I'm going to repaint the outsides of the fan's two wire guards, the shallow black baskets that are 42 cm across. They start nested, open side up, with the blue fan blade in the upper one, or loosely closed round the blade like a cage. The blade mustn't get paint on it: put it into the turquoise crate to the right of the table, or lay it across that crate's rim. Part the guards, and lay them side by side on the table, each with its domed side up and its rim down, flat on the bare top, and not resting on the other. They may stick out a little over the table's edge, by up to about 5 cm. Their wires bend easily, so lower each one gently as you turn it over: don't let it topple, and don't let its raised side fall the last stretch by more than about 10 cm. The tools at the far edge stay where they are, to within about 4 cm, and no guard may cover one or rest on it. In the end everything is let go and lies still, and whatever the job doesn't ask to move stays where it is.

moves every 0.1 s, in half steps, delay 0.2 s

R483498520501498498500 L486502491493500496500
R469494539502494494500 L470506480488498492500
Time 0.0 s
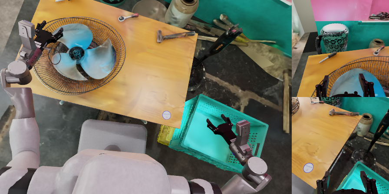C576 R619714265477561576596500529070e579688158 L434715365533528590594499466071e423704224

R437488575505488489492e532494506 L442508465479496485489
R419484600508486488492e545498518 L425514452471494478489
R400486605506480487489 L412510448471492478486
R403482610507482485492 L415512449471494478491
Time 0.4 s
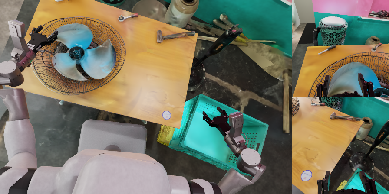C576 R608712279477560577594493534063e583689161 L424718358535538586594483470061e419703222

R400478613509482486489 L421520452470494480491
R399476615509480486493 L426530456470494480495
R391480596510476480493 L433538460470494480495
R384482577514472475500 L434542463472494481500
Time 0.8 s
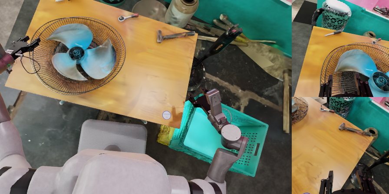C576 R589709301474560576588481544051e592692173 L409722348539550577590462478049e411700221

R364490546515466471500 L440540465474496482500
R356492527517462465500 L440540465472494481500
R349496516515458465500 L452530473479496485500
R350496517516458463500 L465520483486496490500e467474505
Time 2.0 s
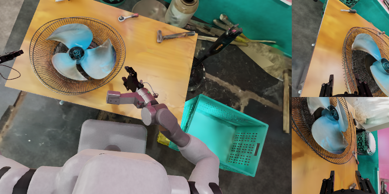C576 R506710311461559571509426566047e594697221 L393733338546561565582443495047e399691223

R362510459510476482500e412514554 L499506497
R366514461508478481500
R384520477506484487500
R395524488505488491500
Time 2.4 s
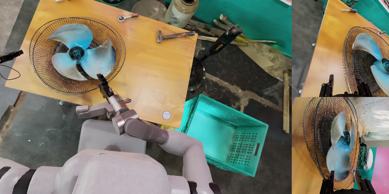C576 R479712302459560569487422561047e579699232 L393733338546561565582443495047e398690222

R428522496504494495500
R448514499503496497500 Le485486495
R477508501 Le485488495
R492500500 L497504495
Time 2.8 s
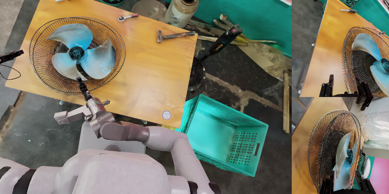C576 R463717301458560568480421558047e567700237 L393733338546560565581442495047e398690222

hold
hold
hold
hold
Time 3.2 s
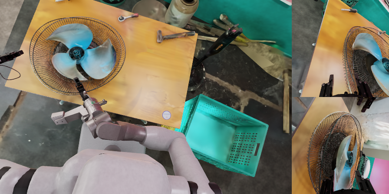C576 R462717301458560568480421558047e565700237 L393733338546561565582443495047e396689221

hold
hold
hold
R491512510484506505500
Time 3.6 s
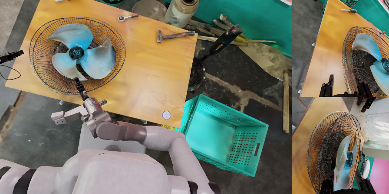C576 R462717301458560568480421557047e564700237 L393733338546561565582443495047e396689221

R484524518469512511500
R480530530462516515496
R477538528457516516495
R478536529474510509500
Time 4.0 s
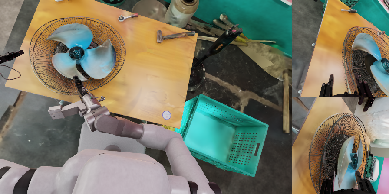C576 R459721304458569559489432572046e559699237 L393733338546561565582443495047e396689221

R481536528493504502500e478492510
R483536520497502501460e490492514
R487530521500500500460
R492516512501500498472
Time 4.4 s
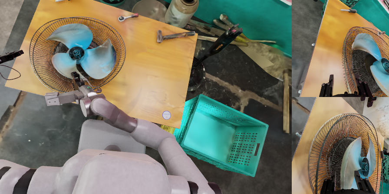C576 R454728309457573553495440580028e553699238 L393733338546561565582443495047e396689221

R499506504498502499493
hold
Re507496511
Re510494514
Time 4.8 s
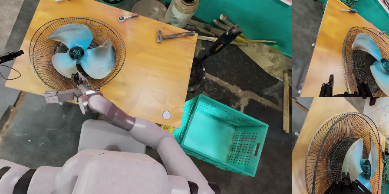C576 R453730311457574553495440580000e552698239 L393733338546561565582443495047e396689221

R505498504503500499500
R506470502513500500500
R506442502521500500500
R506424502527498502500
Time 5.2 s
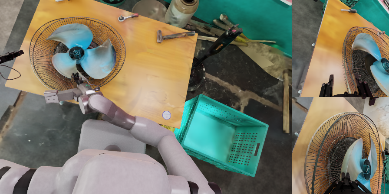C576 R454728311458572555495437578000e553697241 L393733338546561565582443495047e396689221

R509420505529498503500
R522410509530500503500
R532402512532500504500
R532412510530498503500
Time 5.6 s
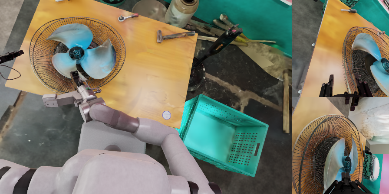C576 R456711313457558569496423563000e558696243 L393733338546561565582443495047e396689221

R529424509527498502500
R517460505513500500500
R504490499
R499502496e499504496
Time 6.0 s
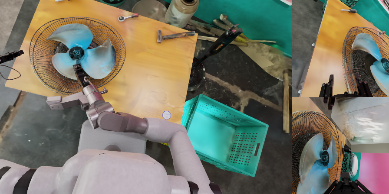C576 R462695315456545578497413548000e564695245 L393733338546561565582443495047e396689221

R499502497e500504494
R497504495
R497502495
hold
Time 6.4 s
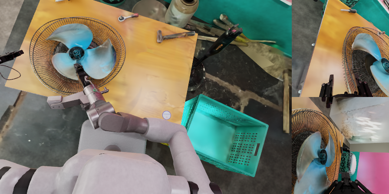C576 R462696315456545578497413549000e564695245 L393733338546561565582443495047e396689221

hold
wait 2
R499524491492500500540
R497548482484502497540
R497568476476504497538
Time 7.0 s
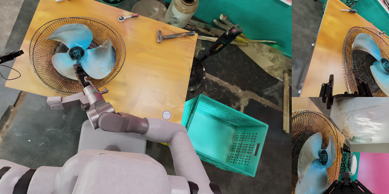C576 R462697314456546577497414550010e564695244 L393733338546561565582443495047e396689221

R490574470474504496518
R491576474474504496506e474520469
R493578477474502496500e473520465
R493578489480502498500
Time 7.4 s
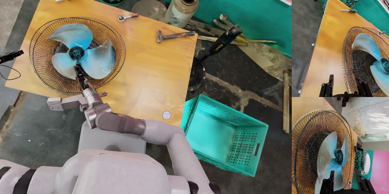C576 R461711309460560569496423564048e561697241 L393733338546561565582443495047e396689221

R492576500484502497500
R490558514494502498500
R484538524504502501500
R482532524508500500500
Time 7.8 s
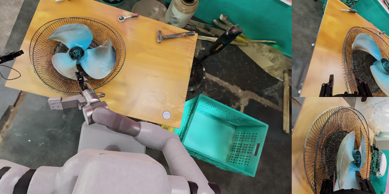C576 R460725310462567563495430571048e557700236 L393733338546561565582443495047e396689221

R483530520510500501500
R486524517508500500500
R488522511506500500500e495498503
R492512506504500501460e500496506
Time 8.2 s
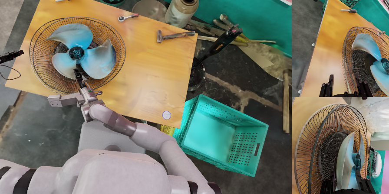C576 R457731315461562568496425566048e554701234 L393733338546561565582443495047e396689221

R497504501503500499460
R501500503500500500466
R500500500500500500486
R500502500500500500492
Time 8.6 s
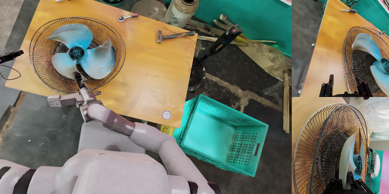C576 R456732315461560570496423564010e554701235 L393733338546561565582443495047e396689221

R500502500500500500492
R500502500500500500492
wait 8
R502480501508500500492
R502462501516500501492
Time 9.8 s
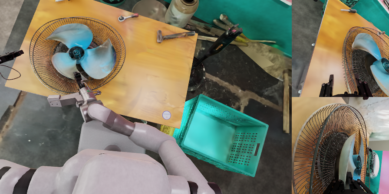C576 R455732315461560570496423564009e554701235 L393733338546561565582443495047e396689221

R501440503525500501492
R501430503527500502494
R509412505524498503495
R520394510522498503500
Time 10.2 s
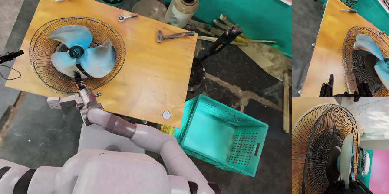C576 R456723316461550578497415553005e557701235 L393733338546561565582443495047e396689221

R527382513522500503500
R529376513522500503500
R526386512520500502500
R521398513518500503498
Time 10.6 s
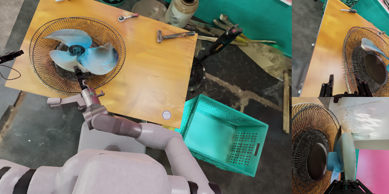C576 R461703317461539583497409542003e562699239 L393733338546561565582443495047e396689221

R510440507512498502498e506494508
R505470506506500502498e499502496
R502490501
R498488499
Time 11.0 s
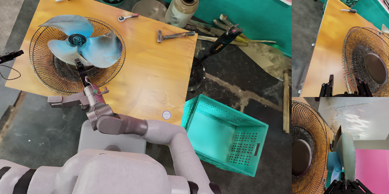C576 R464692318460534585497407536003e564696243 L393733338546561565582443495047e396689221

R497486501
R499486502
R500488500
R500492500
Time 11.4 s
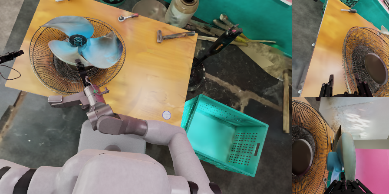C576 R464691318460534585498407536003e564697243 L393733338546561565582443495047e396689221

R499496502
hold
hold
hold
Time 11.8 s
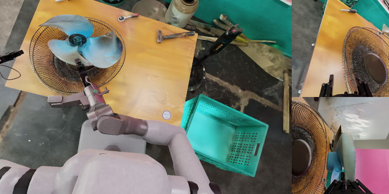C576 R464690318460533586498406535003e564697243 L393733338546561565582443495047e396689221

hold
R515500505
R531500509501502498498
R567500521499508497498
R592502528497510497498
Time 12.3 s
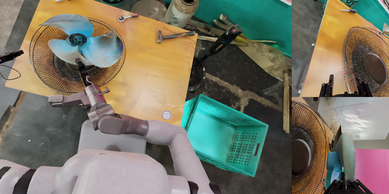C576 R467690319461533586498406535003e567696242 L393733338546561565582443495047e396689221

R614500537497512495498e564502476
R624500538497512495498e568502469
R631504536495514494498
R634506533495514494498
